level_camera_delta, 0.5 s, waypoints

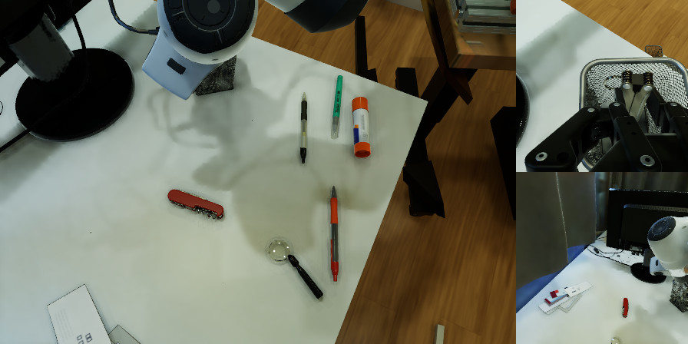R -86 445 481, -15 71 69, 98 0 20, 29. Camera 544, 0 89 46, 100 0 0

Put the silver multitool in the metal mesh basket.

R500499500500500500515
